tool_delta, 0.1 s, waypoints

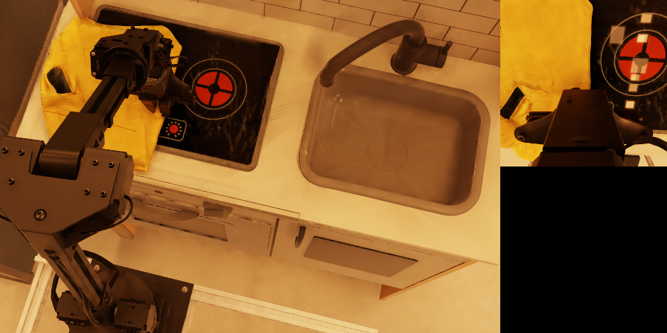R -121 773 322, -2 100 -2, 98 1 -18, 9. Camera 796, 0 96 29, 100 0 0

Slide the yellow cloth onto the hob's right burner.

R513523482500505502491
